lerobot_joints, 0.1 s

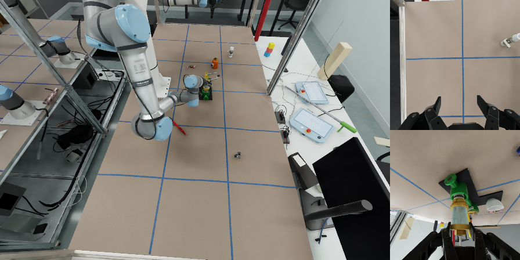R joints 28 -68 91 -18 96 198, 449 -69 144, 36 73 -58, -89 45 2, 51. L joints -93 -89 -95 -85 -135 3, 478 843 246, 0 4 -100, -2 -100 -4, 87. Camera 402 -1118 1009, -2 56 -83, 100 6 1
{"right_j1.pos": 27.8, "right_j2.pos": -68.5, "right_j3.pos": 91.1, "right_j4.pos": -17.6, "right_j5.pos": 96.1, "right_j6.pos": 197.9, "right_grip.pos": 58, "left_j1.pos": -92.6, "left_j2.pos": -89.1, "left_j3.pos": -95.3, "left_j4.pos": -84.6, "left_j5.pos": -134.7, "left_j6.pos": 3.0, "left_grip.pos": 100}

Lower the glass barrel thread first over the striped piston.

{"right_j1.pos": 27.6, "right_j2.pos": -68.3, "right_j3.pos": 90.4, "right_j4.pos": -17.0, "right_j5.pos": 95.9, "right_j6.pos": 197.9, "right_grip.pos": 12, "left_j1.pos": -92.6, "left_j2.pos": -89.1, "left_j3.pos": -95.3, "left_j4.pos": -84.6, "left_j5.pos": -134.7, "left_j6.pos": 3.0, "left_grip.pos": 99}
